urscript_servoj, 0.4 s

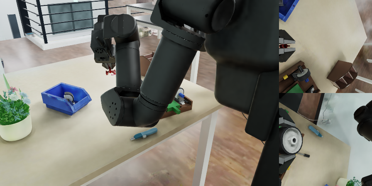R joints -18 -34 35 -119 -1 28 75, 311 -2 157, -24 77 -59, 95 31 2, 56. L joints -15 20 -16 -133 -53 88 -86, 445 182 211, 53 -44 -72, -62 -78 2, 9. Camera -322 627 551, 69 -54 -47, -62 -79 0
servoj([-0.3190, -0.6015, 0.6126, -2.0764, -0.0256, 0.4962, 1.3175]) # right
rq_move(121) # right
servoj([-0.2597, 0.3431, -0.2714, -2.3135, -0.9206, 1.5305, -1.5042]) # left
rq_move(234) # left

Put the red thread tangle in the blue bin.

servoj([-0.3658, -0.6092, 0.7193, -2.2144, 0.1092, 0.6801, 1.2947]) # right
rq_move(219) # right
servoj([-0.2780, 0.3312, -0.1599, -2.2056, -0.8894, 1.4714, -1.4617]) # left
rq_move(255) # left
